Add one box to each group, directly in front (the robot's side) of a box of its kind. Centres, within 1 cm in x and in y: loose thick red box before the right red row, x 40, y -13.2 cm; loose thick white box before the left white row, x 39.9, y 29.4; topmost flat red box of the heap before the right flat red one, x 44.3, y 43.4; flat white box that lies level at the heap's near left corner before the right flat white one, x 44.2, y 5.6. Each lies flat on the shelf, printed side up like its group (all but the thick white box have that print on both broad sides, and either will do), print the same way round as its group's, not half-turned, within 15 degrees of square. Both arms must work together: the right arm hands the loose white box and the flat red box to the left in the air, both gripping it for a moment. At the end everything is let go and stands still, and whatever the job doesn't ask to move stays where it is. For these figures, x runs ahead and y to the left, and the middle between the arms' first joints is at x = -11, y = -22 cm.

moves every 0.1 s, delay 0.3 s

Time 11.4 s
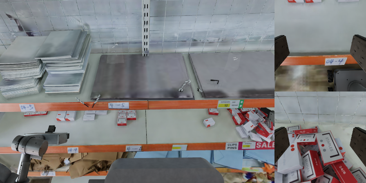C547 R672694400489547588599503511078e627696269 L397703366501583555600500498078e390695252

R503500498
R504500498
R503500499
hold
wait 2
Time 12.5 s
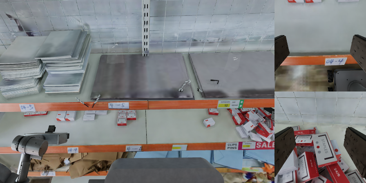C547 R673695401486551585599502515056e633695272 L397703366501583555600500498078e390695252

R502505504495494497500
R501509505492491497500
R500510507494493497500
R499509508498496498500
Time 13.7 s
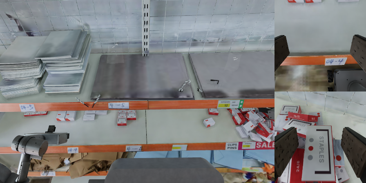C547 R672707408475566570593498535054e646689283 L397703366501583555600500498078e390695252

R500500501500500500472
R500500500500500500490
R500500500500500500493
R501500500500500500493
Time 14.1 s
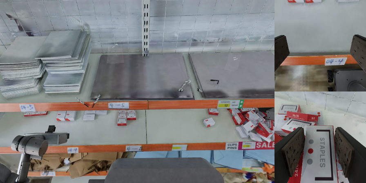C547 R672708408475566570593498535035e646689283 L397703366501583555600500498078e390695252

R500500500500500500493
R500494500501501500490
R500488500503501501490
R500487500503501501490
R498488498503507500490
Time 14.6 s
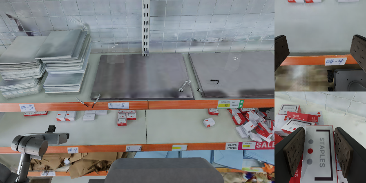C547 R672707408475566571594498535035e645690283 L397703366501583555600500498078e390695252

R495488497504513500490
R493490497503515500490
R493491497503515500490
R494492497503513499490
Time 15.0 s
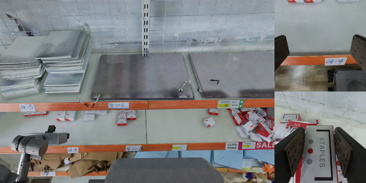C547 R671701408482562577597497525035e641692280 L397703366501583555600500498078e390695252

R494494496502511500490
R497497498501506500490
hold
hold
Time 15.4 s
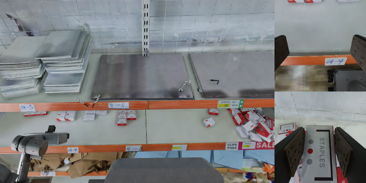C547 R669697407497559581600496507035e632695276 L397703366501583555600500498078e390695252

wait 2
R496501502e500500500
R484503507500499502490e498501502
R467506513499498504490e496501504
R450509519498498505490e494502505
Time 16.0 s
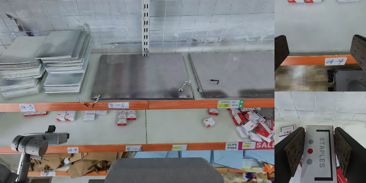C547 R667697407500558581600496503035e629696275 L397703366501583555600500498078e390695252

R435510522498497506490e492502506
R422511522499496507490e491503506
R410511520499495507490e490503506
R398511516498494508490e490503508
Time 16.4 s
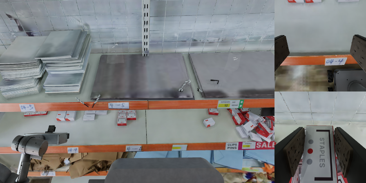C547 R647700414493560580600504506035e627697277 L397703366501583555600500498078e390695252

R391509509498493508490e490503509
R388508501499493508490e490503508
R384507493499493508490e490502508
R387505485499492507490e491502509
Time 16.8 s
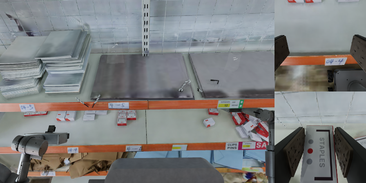C547 R605705421479560577598517513035e623698279 L397703366501583555600500498078e390695252

R389505476499491506490e491502508
R396504469499492507490e492502507
R403504462500492507490e494501506
R416504460500492506490e496501506
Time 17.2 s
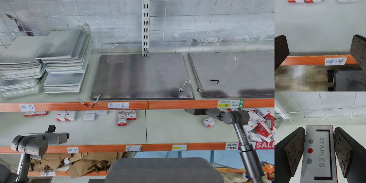C547 R556708415464558573593529523035e619699283 L397703366501583555600500498078e390695252

R426504458499492505490e496501507
R438503461499493504490e496501506
R452503466500494503490e497500505
R467502475500496503490e499500503
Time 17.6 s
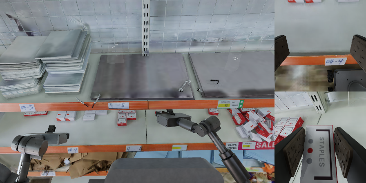C547 R519709398450554568586538533035e617699285 L397703366501583555600500498078e390695252

R481502485e499500502
R493500495e499500501
hold
hold
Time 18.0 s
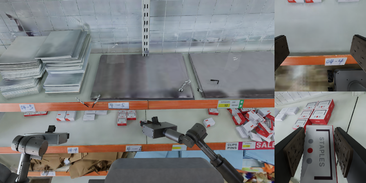C547 R504710388444553564583542538035e616699287 L397703366501583555600500498078e390695252

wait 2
L513501507501505500500e499501504
L547501525505518498500e494502515
L589500541509532496500e488504530
L623498543513542495500e485504543
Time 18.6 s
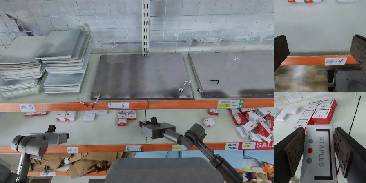C547 R503710387444552564583542538035e616699287 L399703367502583556600499496078e389695255

L641497531515546494500e484502551
L641499513514545493500e485499555
L626501498513541493500e487496554
L600503489510533493500e490493548
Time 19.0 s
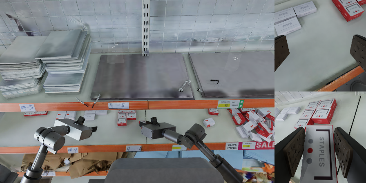C547 R503710387444552564583542538035e616699287 L448703383542571556581498441078e385696269

L570505488507523494500e493493537
L539504493504513497500e496495523
L513501497501504499500e499498509
L503499499
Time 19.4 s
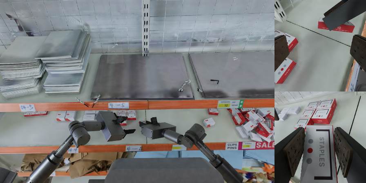C547 R503710387444552564583542538035e616699287 L492704380573557537542504409078e381694287

hold
hold
hold
L506501501501501500500
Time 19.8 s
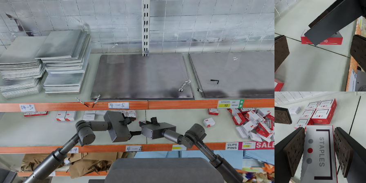C547 R503710387444552564583542538035e616699287 L496705380575556534538505408078e380694292

L511502502
L510501502
L509503502501500500500
L510505503
L510506503
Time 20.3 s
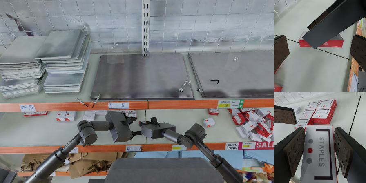C547 R503710387444552564583542538035e616699287 L499705380575556534538506408078e382694293

L510506504
L509506504
L508505503
L505503502
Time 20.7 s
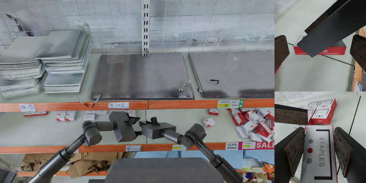C547 R503710387444552564583542538035e616699287 L503708382575556535538507408078e385694294

L503501501
L501500501500501500482
L500500500500501500482
L500500500500500500493
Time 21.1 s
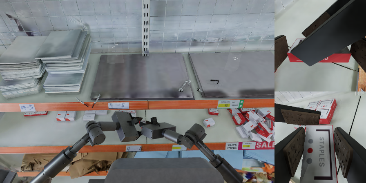C547 R503710387444552564583542538035e616699287 L505709383575556535538507408078e386695295

L500500500500500500493
L500500500500500500493
hold
hold
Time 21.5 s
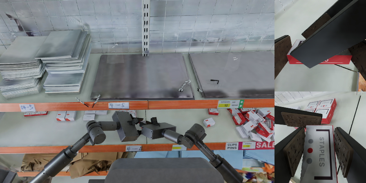C547 R503710387444552564583542537035e616699287 L505710383575556534537506407068e386695295

hold
hold
R501500500500500500516
R500500500500500500516
R500501500500500500506
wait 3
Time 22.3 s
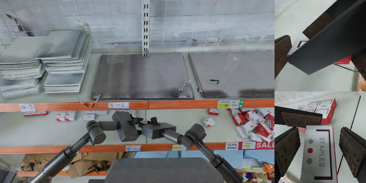C547 R503710387444552564583542538050e616699287 L505710383575556534537506407068e387695295

R501494501502501501500 L500497500
R503488501503501501500 L500493500
R504487501503501501500 L500492501
R503487501503502501500 L499492501
R503487501503502501500 L500492500
R503487501503502502500 L500492500
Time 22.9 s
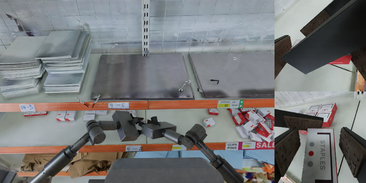C547 R504707387444549567582541538050e616699286 L506707382576556534537507407068e387694296

R503487501503502502500 L500492500
R502490500 L500495500
R502490500502501501516 L500495501
R503488501503501501516 L500493501
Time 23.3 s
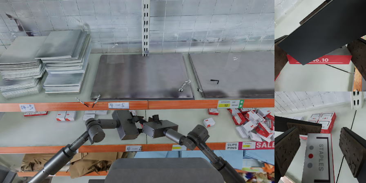C547 R505702388445546570583541538050e615700284 L506704382576556534537507407068e387694297

R503487501503501502500 L500492500
R502488501502502502500 L500493500
R501494500 L500496500
hold
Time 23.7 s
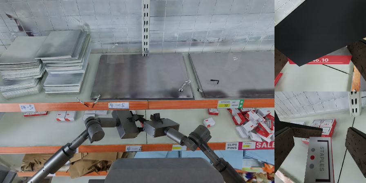C547 R506696388445541573582542538065e615700283 L506701382576556534537507407068e387694298

hold
hold
L498500502e500501498
L494500506500499496490e498502493
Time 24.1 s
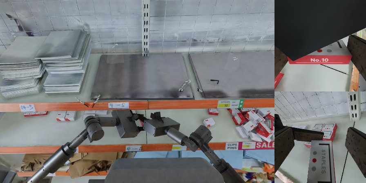C547 R506694388446540574582542538065e615700282 L506700382576556534537507407068e387694298

L487499513499497492490e494503485
L477500520498494489490e493504478
L465499528499491485490e491504472
L451499535500488483504e490503466
L433501541501483483500e491502462
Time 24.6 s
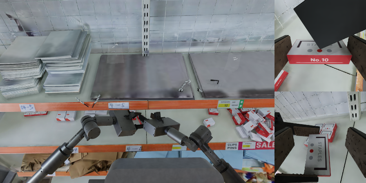C547 R506694388446540574582542538065e615700282 L500699388579548537541502409068e385695293

L413503545502478483490e491501459
L392508545504473484490e492499456
L373513540504468487504e493497455
L358520528503466491490e494495456
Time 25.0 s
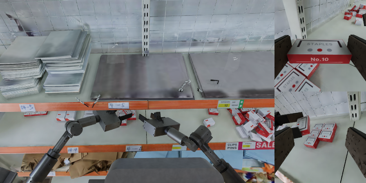C547 R506694388446540574582542538065e615700282 L473699406578526557561491421068e382695278

L348526512502465494493e495493457
L347528497501464497494e497491460
L354528482499466499493e499491464
L370526471498470501490e500491468
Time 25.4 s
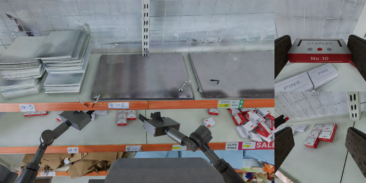C547 R506694388446540574582542538065e615700282 L414706419543511589590485458068e379694260

L393522466497475502490e500492474
L420517469497481502504e500493481
L454510480499489501500e500496489
L483504492500496500490e500499496
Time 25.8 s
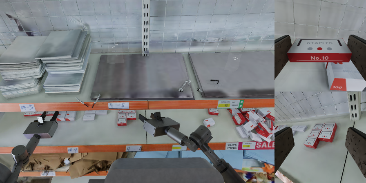C547 R506694388446540574582542538065e615700282 L357716409499513599599485503068e378690247

L497500498
L500500500500500500504
hold
L500500500500500500490
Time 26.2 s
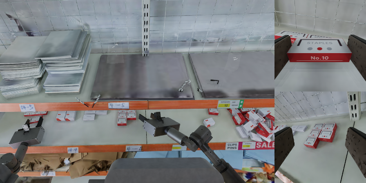C547 R506694388446540574582542538065e615700282 L345718404489514598598487513068e378689243

L500504505499503503490e492499505
L500507510498505505504e489500510
L499504509498504504500
L500505509498504504490
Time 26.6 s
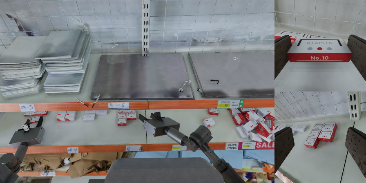C547 R506694388446540574582542538065e615700282 L345720404491515598599488511068e377689244

L500507510498505505490e497504513
L500506510499505505504e499504513
L500506509499504504500
L499507508499502502490
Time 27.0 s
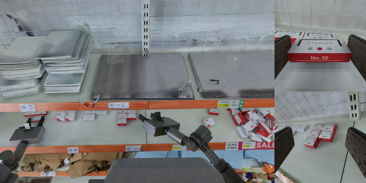C547 R506694388446540574582542538065e615700282 L346723408497517598600496504068e373689248

L500504505
L501501503500501501504
L500501501500501501514
L500500500500500500511
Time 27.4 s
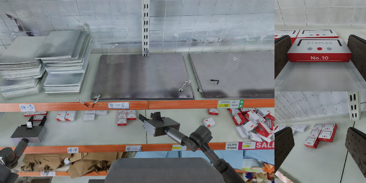C547 R506694388446540574582542538065e615700282 L345725411500518598600499501068e373690252

hold
hold
hold
hold
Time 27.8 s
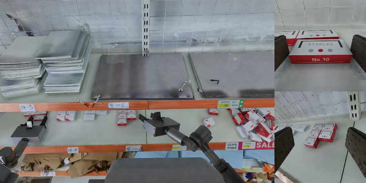C547 R506694388446540574582542538065e615700282 L345724412500518598600500500078e372690252

L500496500
L500491500501500500500
L499488500e502501498
L500487500502500500500
L500492500
L504493499501502498500e495497497
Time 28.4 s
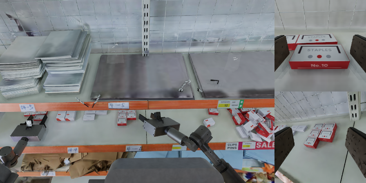C547 R506694388446540574582542538065e615700282 L345722412500517598600500500078e372690252

L510491499501505498500e493496497
L510492498501505498500
L510492498501505497472
L511491499501506497472
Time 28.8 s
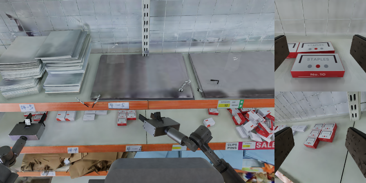C547 R506694388446540574582542538065e615700282 L347717412504515599600498497078e372690252

L508493499501504498489
L503497500
hold
hold
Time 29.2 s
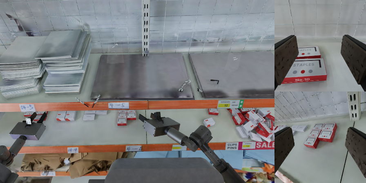C547 R506694388446540574582542538066e615700282 L352714411512513598599495489052e371689251

hold
R520508512500503496500e506499500
R574529539499511487500e518498498
R638547561496519477500e532495494
R596531538497513484500e522496496
R614527530496515483500e526494495
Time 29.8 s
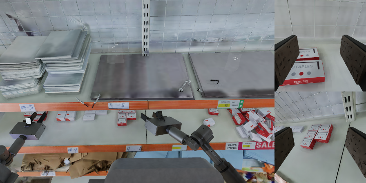C547 R519698395454544577588536532065e618699281 L352714411512513598599495489052e371689251

R669531532492520476500e536490492
R614519518494514484500e524493495
R589509506496511488500e520494496
R582506503496509489500e518494495
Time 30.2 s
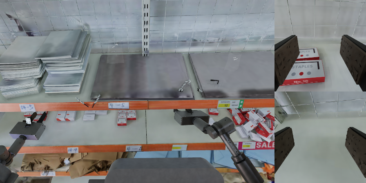C547 R580714413494560580600505504065e629697279 L352714411512513598599495489052e371689251

R545502501498505494500e510497498
R506500499
hold
hold
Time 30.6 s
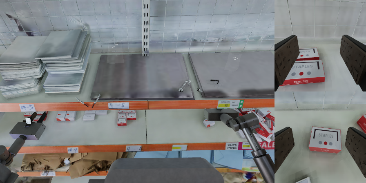C547 R610717415512564576599492492065e637695277 L352714411512513598599495489052e371689251

hold
R501503503501502502500
R503507505502505505500
R504509506503505505500
R504510507503504504500
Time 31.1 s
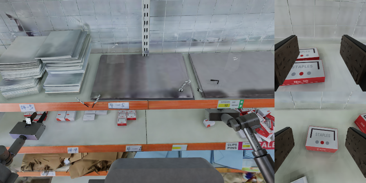C547 R609717415511563577599493491065e637695277 L352714411512513598599495489052e371689251

R503510506501503502500
R501509506
R501508506
R501507505
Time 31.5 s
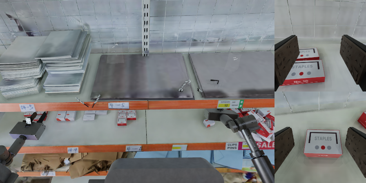C547 R610721417513561578599499485065e634696276 L352714411512513598599495489052e371689251

R500505503
R500502502
R500501501500500500474
R500500500500500500474
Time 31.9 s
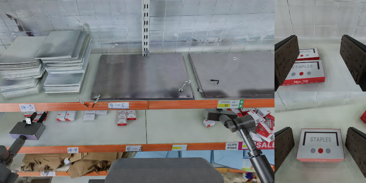C547 R611724420513561578599499484065e633696277 L352714411512513598599495489052e371689251

R500500500500500500491
R500500500500500500493
R500500500500500500493
R500500500500500500493
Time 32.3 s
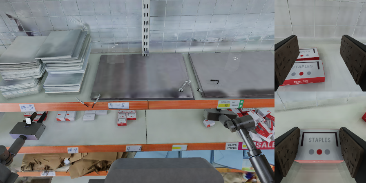C547 R611724420513561578599499484046e633696277 L352714411512513598599495489052e371689251

R500494500
R501488500502500500490
R501490500
R497491500501500499504
R495489500501499498500
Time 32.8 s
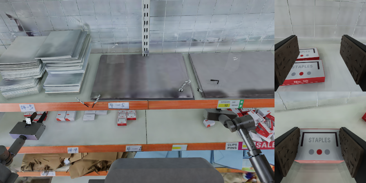C547 R610722420512561579599500485046e633696277 L352714411512513598599495489052e371689251

R494488499501499498490
R494487499
R497493499500499500504
R496493500501499499500
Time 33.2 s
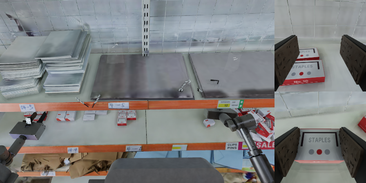C547 R609718420513559580599498485046e633696277 L352714411512513598599495489052e371689251

R494489499501499498490
R493488499501499498490
R495490500501499498504
R497495500
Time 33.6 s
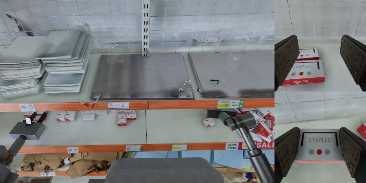C547 R607714419513558580599497486046e633696278 L352714411512513598599495489052e371689251

R499499500500500499490
hold
R500500500500500500504
hold
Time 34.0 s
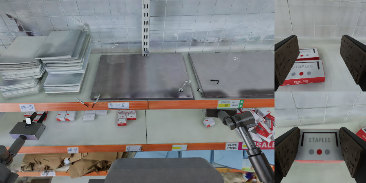C547 R606711419514557581599495487046e632696279 L352714411512513598599495489052e371689251

R500500500500500500490
R491501501500499501490e498500503
R465503503499497505504e494501512
R431505504498495509500e487502525
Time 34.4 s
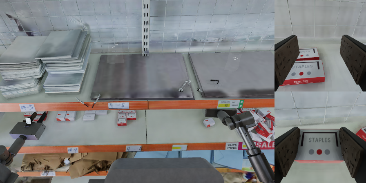C547 R606711419514557581599495487046e631696280 L352714411512513598599495489052e371689251

R403506502497493511490e481501535
R382505496497490511490e476499544
R372502488497489510504e472495549
R371499479496489507500e467491554
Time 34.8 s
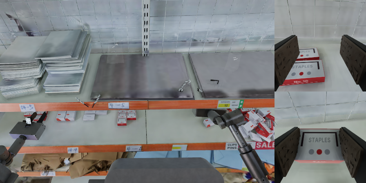C547 R579713420502560580600506493046e626696289 L352714411512513598599495489052e371689251

R379499470497490504490e465486555
R393499467500491501490e465481553
R412499468502492498504e465477549
R432501473503495497500e467475543
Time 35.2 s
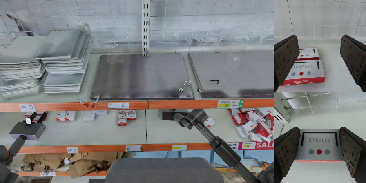C547 R525715412483564575598518507046e614692310 L352714411512513598599495489052e371689251

R449499481506496496490e470475537
R465498488507498496490e476477529
R478499492505499497504e481482520
R488498496503499498500e489489512
